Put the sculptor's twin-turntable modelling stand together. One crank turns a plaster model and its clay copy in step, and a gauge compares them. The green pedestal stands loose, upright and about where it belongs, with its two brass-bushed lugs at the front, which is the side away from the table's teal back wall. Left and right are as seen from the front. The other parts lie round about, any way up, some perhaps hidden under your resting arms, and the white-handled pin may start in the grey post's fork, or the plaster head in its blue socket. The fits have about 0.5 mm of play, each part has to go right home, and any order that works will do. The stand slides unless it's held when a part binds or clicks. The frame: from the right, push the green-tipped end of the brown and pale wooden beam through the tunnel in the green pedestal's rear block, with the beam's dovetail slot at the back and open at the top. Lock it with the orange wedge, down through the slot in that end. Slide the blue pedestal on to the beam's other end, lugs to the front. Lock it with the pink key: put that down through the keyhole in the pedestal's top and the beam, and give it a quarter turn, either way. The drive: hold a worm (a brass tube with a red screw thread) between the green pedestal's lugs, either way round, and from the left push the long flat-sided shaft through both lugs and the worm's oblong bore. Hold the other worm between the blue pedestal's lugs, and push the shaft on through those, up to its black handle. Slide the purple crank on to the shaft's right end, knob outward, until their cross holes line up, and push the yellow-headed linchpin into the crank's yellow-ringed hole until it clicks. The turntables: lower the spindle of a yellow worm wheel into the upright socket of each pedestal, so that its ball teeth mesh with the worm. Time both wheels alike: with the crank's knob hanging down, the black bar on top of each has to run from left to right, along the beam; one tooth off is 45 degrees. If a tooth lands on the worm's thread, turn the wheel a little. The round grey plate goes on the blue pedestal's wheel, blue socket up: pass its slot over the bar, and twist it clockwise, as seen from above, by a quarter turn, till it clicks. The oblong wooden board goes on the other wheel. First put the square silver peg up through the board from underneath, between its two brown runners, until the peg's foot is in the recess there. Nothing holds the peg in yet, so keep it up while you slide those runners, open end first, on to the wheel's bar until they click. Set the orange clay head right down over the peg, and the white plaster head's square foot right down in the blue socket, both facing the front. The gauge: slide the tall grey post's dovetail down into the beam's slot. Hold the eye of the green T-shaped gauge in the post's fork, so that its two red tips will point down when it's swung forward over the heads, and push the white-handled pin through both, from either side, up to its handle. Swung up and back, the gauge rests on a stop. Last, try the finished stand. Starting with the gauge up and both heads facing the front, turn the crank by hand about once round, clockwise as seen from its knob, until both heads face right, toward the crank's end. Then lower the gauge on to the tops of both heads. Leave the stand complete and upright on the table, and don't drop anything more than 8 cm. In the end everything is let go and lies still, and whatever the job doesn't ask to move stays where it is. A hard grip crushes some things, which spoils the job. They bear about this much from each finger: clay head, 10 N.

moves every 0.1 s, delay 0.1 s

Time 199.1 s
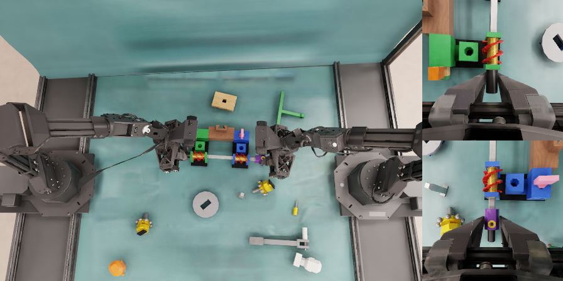C574 R530749306451587493505511599022 L477750310548586484497483402015

R487499500
R493500500
R497500500
hold
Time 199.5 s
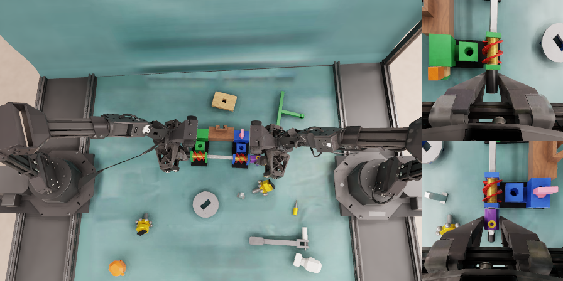C574 R527749306451587493505511599022 L477750310548586484497483401015

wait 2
R500500500
R502501500
R502501500500500500517
R502501500500500500517
R502501500500500500514
